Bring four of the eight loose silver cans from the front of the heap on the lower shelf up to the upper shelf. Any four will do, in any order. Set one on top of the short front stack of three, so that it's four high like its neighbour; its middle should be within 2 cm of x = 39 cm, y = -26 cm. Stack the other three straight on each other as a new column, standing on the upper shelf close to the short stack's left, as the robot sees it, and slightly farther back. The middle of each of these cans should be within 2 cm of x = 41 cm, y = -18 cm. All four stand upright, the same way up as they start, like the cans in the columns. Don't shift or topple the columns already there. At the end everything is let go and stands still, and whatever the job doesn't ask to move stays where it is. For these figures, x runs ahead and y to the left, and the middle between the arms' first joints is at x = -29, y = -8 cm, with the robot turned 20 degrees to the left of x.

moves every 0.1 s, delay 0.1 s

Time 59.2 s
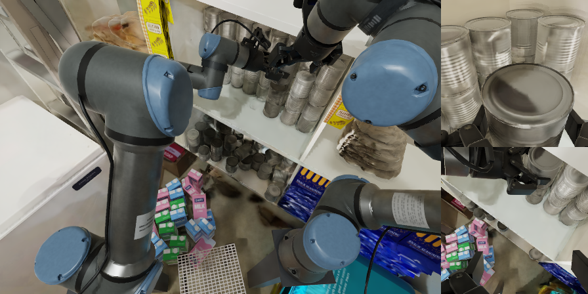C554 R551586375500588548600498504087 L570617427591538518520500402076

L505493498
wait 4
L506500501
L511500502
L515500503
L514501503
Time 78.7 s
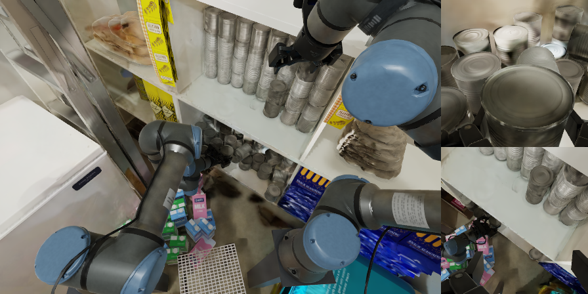C554 R551586375500588548600498504087 L520759429569547555561503421075

L479403479498515501490
L479400469499515499490
L481401459500515497490
L482404452500513495490
L484410448501511494490
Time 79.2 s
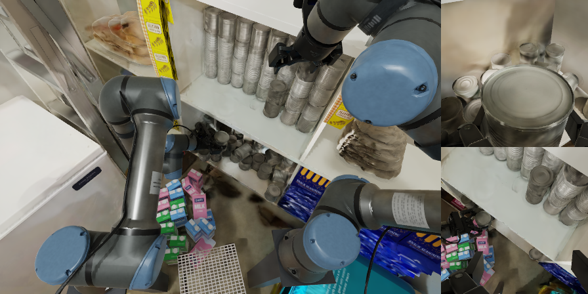C554 R551586375500588548600498504087 L511715415581546537541501409075

L487417448501509493490
L491429450502507493490
L494442456502506494490
L496458465502504495490
L497474478501502497490
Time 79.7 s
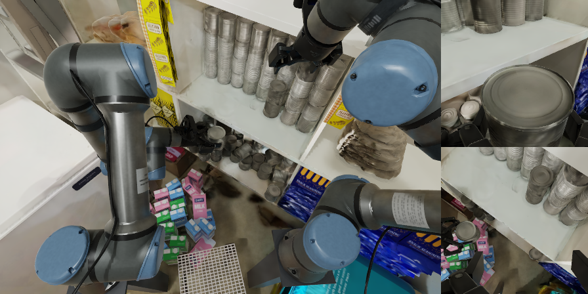C554 R551586375500588548600498504087 L506684394589537528530501405075

L499490490
L500498497
hold
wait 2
L502500504
L507498516499501500490
